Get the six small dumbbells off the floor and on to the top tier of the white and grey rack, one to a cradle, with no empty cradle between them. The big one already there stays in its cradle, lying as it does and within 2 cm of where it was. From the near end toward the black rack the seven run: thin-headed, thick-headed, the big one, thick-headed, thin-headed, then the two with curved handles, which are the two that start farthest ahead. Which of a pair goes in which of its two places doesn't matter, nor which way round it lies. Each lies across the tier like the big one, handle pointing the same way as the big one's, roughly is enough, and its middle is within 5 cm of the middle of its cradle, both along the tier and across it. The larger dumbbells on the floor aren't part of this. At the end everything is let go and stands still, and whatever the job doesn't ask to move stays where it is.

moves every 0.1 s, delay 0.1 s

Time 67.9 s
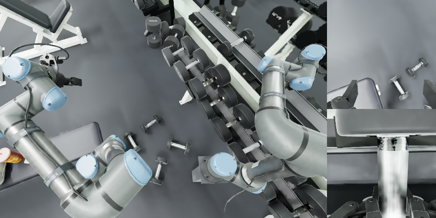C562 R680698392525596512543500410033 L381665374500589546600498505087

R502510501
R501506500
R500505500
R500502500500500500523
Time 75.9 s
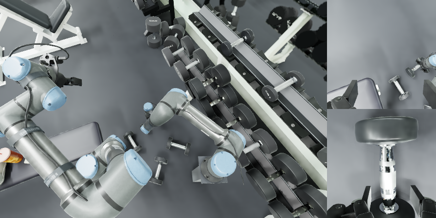C562 R466868409500600500559500420056 L381665374500589546600498505087

R499520500
R499516501
R500511500
R500509500
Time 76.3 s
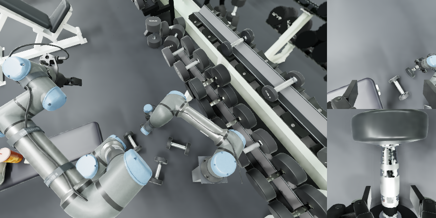C562 R465875409500600500560500420056 L381665374500589546600498505087

R500508500
R499508500
R499508500
R500507500
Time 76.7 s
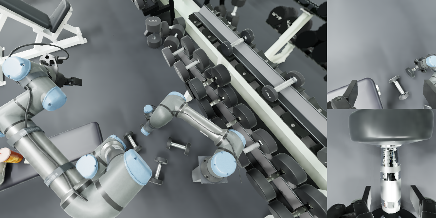C562 R465878409500600500560500420056 L381665374500589546600498505087

R500507500
R500507500
R500508500
R499508501
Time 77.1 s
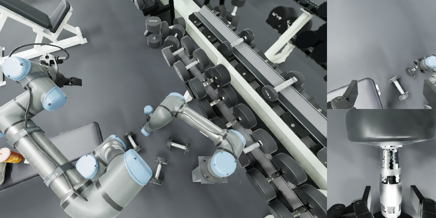C562 R465881409500600500560500420056 L381665374500589546600498505087

R500508501
R500508500
R501508500
R500508500
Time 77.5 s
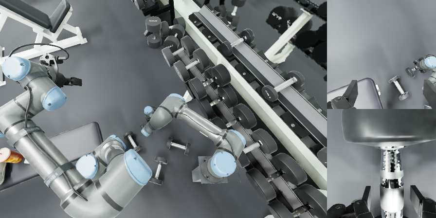C562 R465884409500600500560500420056 L381665374500589546600498505087

R499507500
R500508500
R500508500
R500508500
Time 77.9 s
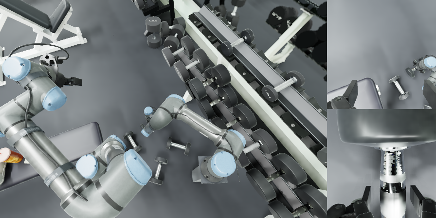C562 R465886409500600500560500420056 L381665374500589546600498505087

R500503500
R499499501
R500495500500499500460
R499493501500499500460
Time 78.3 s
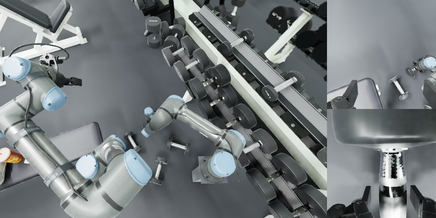C562 R465888409500600500560500420055 L381665374500589546600498505087

R499492501500500500460
R498492502500500500461
R499489501500500500471
R497484502500500500471
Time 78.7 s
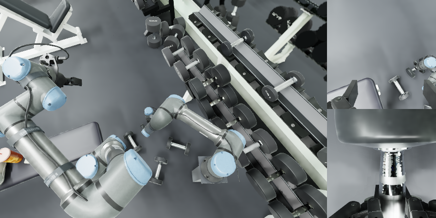C562 R466887408501600499561498421029 L381665374500589546600498505087

R495474504501500501471
R494467505
R494458504
R493452505
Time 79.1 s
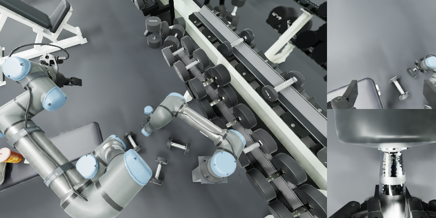C562 R467880408501600499561498421029 L381665374500589546600498505087

R494442506
R495436508
R497431513
R499431517501500500490
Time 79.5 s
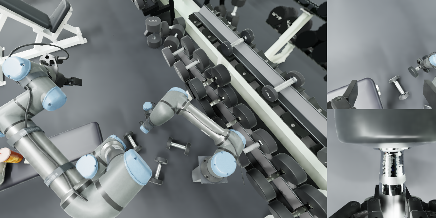C562 R466862409501600499561498421029 L381665374500589546600498505087

R501440519
R502449518501499500490
R501465515
R501474511
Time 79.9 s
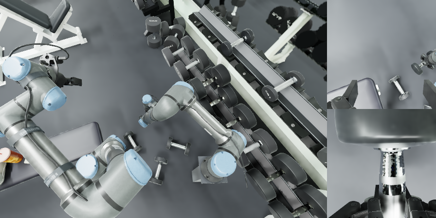C562 R467843414502600499562498421029 L381665374500589546600498505087

R498485507
R498490505
R497493504
R497494504
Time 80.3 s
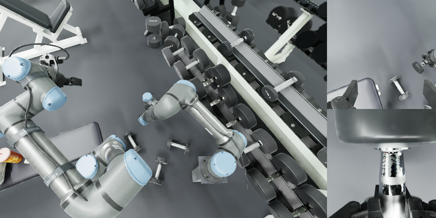C562 R468840415502600499562498421029 L381665374500589546600498505087

R497494504
R497495503
R497496502
R497496502
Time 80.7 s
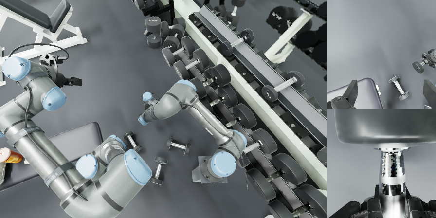C562 R468839416502600500562498421029 L381665374500589546600498505087

R498497502
R498497502
R499498501
R499498501
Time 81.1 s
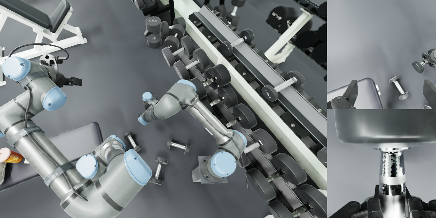C562 R468838416502600500562499421029 L381665374500589546600498505087

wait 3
R501495503
R502489505
R504476511
R506467514501499499490
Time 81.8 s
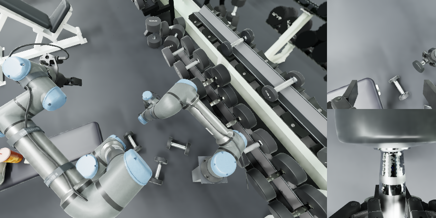C562 R468835417501600500562499421029 L381665374500589546600498505087

R510452522
R513444526501499498490
R517434531501499498490
R517430533501498498490
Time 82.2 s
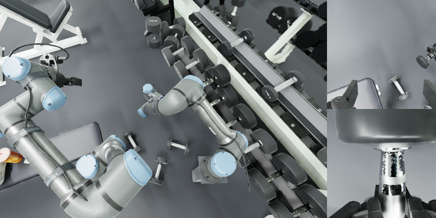C562 R471818425503600501563499422029 L381665374500589546600498505087

R519427534502498498490
R520427534502498498490
R521428533502498498490
R522427533502498498490
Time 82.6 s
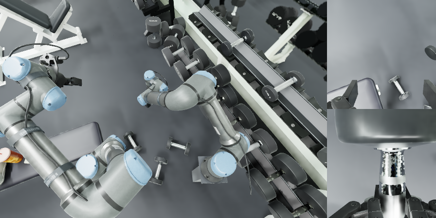C562 R478793437505600503564499423029 L381665374500589546600498505087

R522427532502498498490
R523427531503498498490
R523427531503497499490
R524427531503497499490
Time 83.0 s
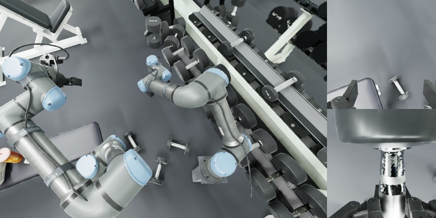C562 R486767448507600506566500425029 L381665374500589546600498505087

R526426530503497498490
R528427528503498498490
R533428523503499498490
R537429520503499499490
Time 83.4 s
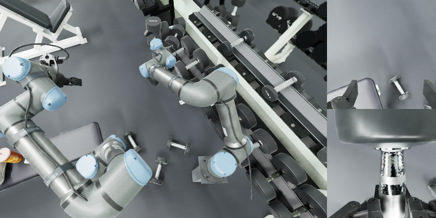C562 R495741459509599510569501427029 L381665374500589546600498505087

R544431514503500498490
R548433511503500498490
R555438503502502498490
R558442500501502498490
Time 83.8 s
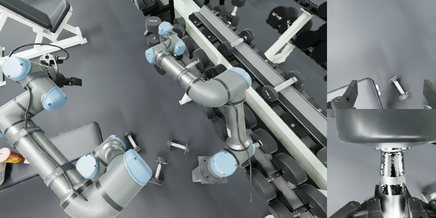C562 R511717464511599513569502427029 L381665374500589546600498505087

R564448493500504498490
R567452490500504498490
R570459484500504499490
R572463482500504499490
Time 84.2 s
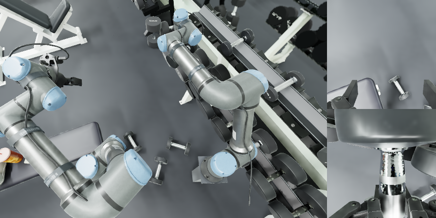C562 R533698461513598513565501424029 L381665374500589546600498505087

R573467480500505498490
R574469480500505498490
R575473480500505498490
R576475481501505498490
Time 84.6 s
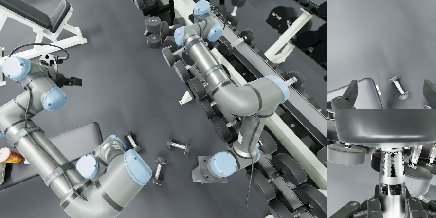C562 R559686454515598512561500421029 L381665374500589546600498505087

R577478482501505498490
R578481482501505498490
R580488483500505498490
R580492484500505498490
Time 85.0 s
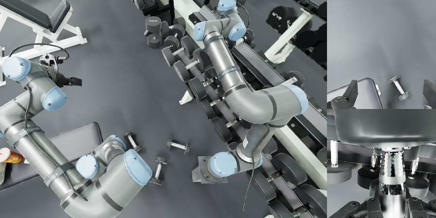C562 R587678448518598512556500417029 L381665374500589546600498505087

R582499487500505498490
R582502489500505498490
R581508490501505498490
R580510490501505498490
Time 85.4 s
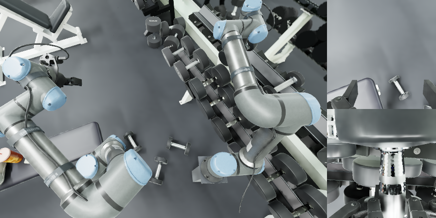C562 R616677443521597511550499414029 L381665374500589546600498505087

R574515492501504498490
R569516493500504498490
R555522496500503498490
R547525498500503498490
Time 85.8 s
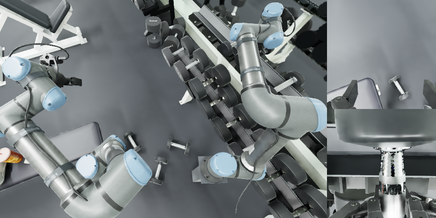C562 R642681440523597512546500411029 L381665374500589546600498505087

R532528500
R524528501
R512523501
R508518502
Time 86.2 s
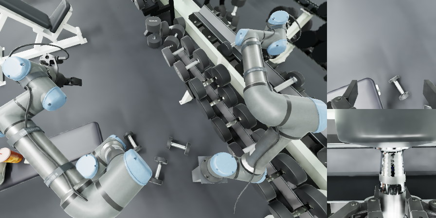C562 R654691439525596512544499410029 L381665374500589546600498505087

R503510502
R502507502
R500503501
R500503501
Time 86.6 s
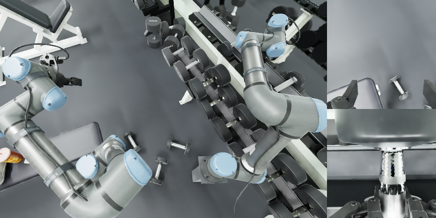C562 R655693440525596512544499410029 L381665374500589546600498505087

R500503501
R500502501
hold
hold
hold
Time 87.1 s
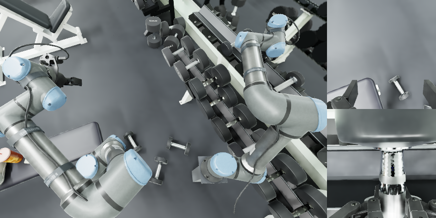C562 R655693440525596511544499410029 L381665374500589546600498505087

R501503501501500499490
R502505502502500498490
R503509503502500497490
R504509504502500496490
R504510503501500497490
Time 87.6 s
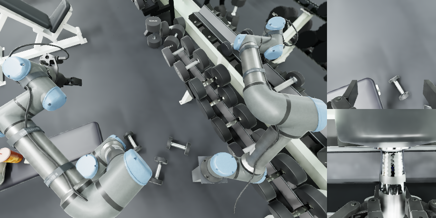C562 R656696441527595513544499410029 L381665374500589546600498505087

R503512502
R502511501
R503510501
R503506501
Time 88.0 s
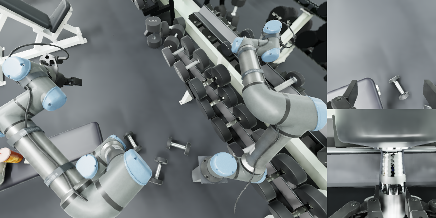C562 R657700441529595513544499410029 L381665374500589546600498505087

R502504500
R501502500500500500527
R500502499500500500527
R500501499500500500527
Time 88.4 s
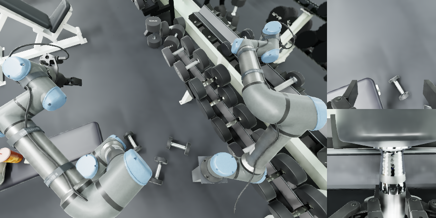C562 R657701442529595514544499410033 L381665374500589546600498505087

R500502498500500501519
R500502498500500501507
R500502498
R500502499
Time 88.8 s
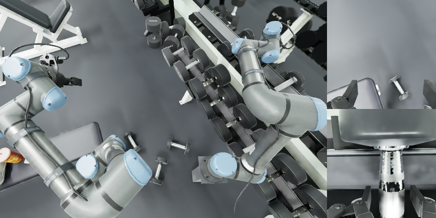C562 R657701442529595514544500410056 L381665374500589546600498505087

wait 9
R497493499
R495485498
R490467495
R486454494
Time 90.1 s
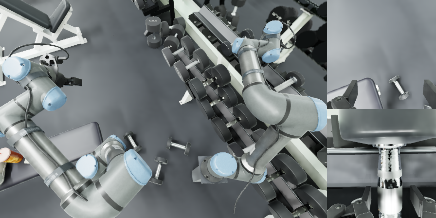C562 R656698441529595514544500410056 L381665374500589546600498505087

R471442490499497500500
R458439487499495501500
R439450482498490502500
R429464480497488503500
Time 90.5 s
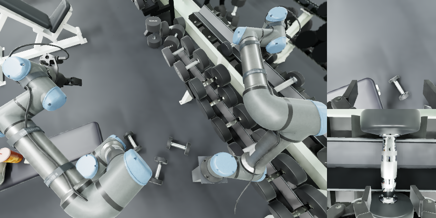C562 R646680437527595514548499412056 L381665374500589546600498505087

R420488479495485504500
R419501479495486504500
R420516479495487504500
R421520479495488503500
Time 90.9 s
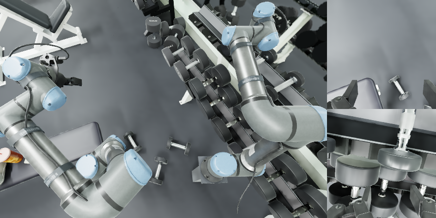C562 R618675430521597513562497421056 L381665374500589546600498505087

R422525480495488503500
R422526479495487503500
R422527479496487504500
R423527479496487504500
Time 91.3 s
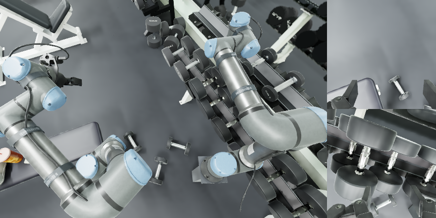C562 R590684422515598509573495432056 L381665374500589546600498505087

R423529479497487503500
R425531479497487503500
R426535479497487503500
R428538480497487503500
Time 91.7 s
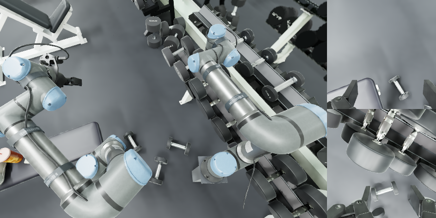C562 R563696415510599507584496445056 L381665374500589546600498505087

R431543480497487503500
R433548481497487503500
R437552482496487503500
R438555483497487502500
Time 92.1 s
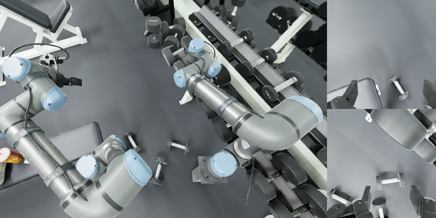C562 R539711408505600504591497459056 L381665374500589546600498505087

R442559483497487502500
R444562484497487502500
R448565485497486503500
R450566486497486503500
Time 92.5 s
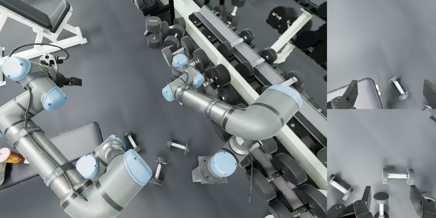C562 R518732402501600501597499475056 L381665374500589546600498505087

R452568485497487503500
R452568485497487503500
R453569483498487503500
R453568483499486503500
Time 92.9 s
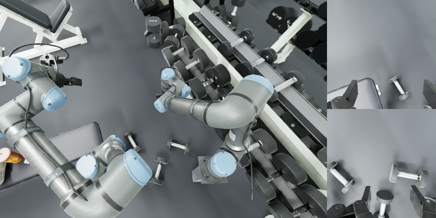C562 R501756397497600498600502491056 L381665374500589546600498505087

R453569481499487502500
R453568482499487502500
R454569481498487503500
R454569483498487504500
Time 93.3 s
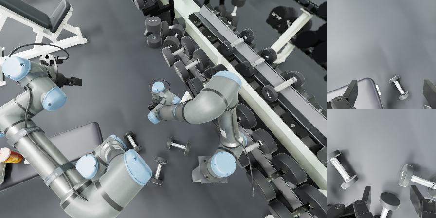C562 R482784390494600495599506509056 L381665374500589546600498505087

R457571482498488505500
R459572483499488505500
R460572482499488505500
R459572482499488504500
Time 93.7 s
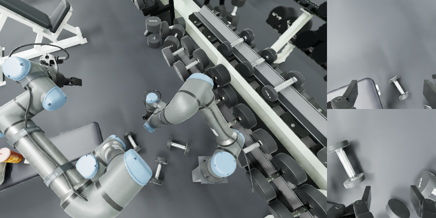C562 R469806384490599493597512522056 L381665374500589546600498505087

R455568479500489502500
R451565477501488500500
R444557473503488497500
R440552471504488495500
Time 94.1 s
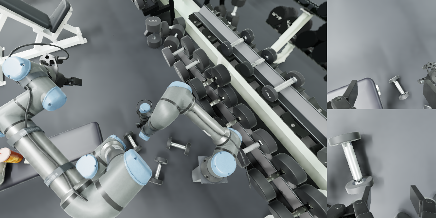C562 R450833376489599491592513538056 L381665374500589546600498505087

R440545468505489494500
R442543468505490493500
R454542471505492494500
R462543476505494495500
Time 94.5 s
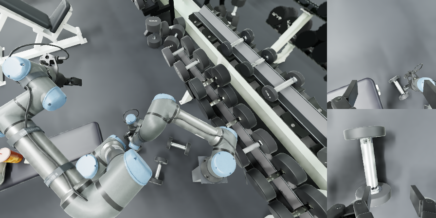C562 R432846366497600496587505549056 L381665374500589546600498505087

R479540484503496497500
R486537489502498498500
R496527495
R498521496
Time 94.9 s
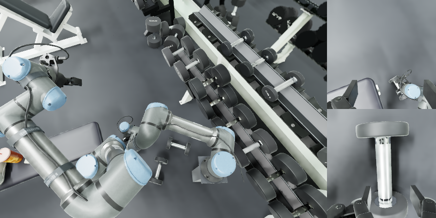C562 R424860361500600500585500553056 L381665374500589546600498505087

R500510499
R500505499
hold
hold
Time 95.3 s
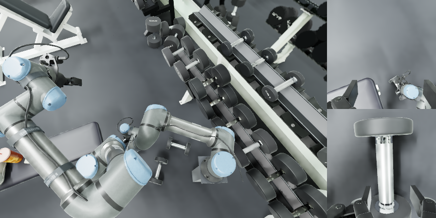C562 R424864360501600500585500553056 L381665374500589546600498505087

R499503500
R499506500
R498514500500498500500
R498519500
R498523500500497500500
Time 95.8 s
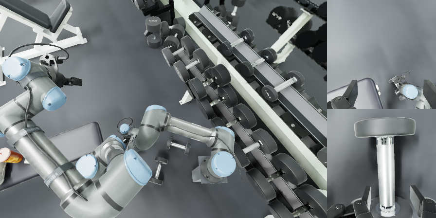C562 R423867361500600500584500553056 L381665374500589546600498505087

R499523500
R500520500
R500516500
R500512499
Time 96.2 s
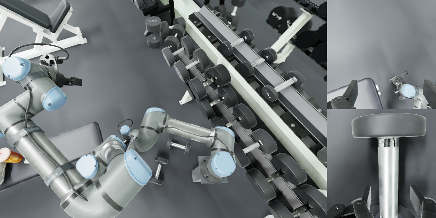C562 R423874361500600500584500555056 L381665374500589546600498505087

R500510500
R501509499
R501508500
R500508500
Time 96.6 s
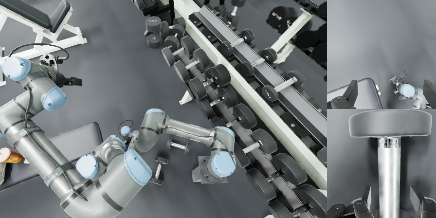C562 R423878361500600500583500555056 L381665374500589546600498505087

R500508500
R500508500
R501508500
R500508500
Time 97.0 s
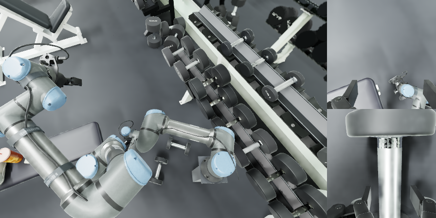C562 R423880361500600500583500555056 L381665374500589546600498505087

R501509500
R501509500
R501509500
R500508500
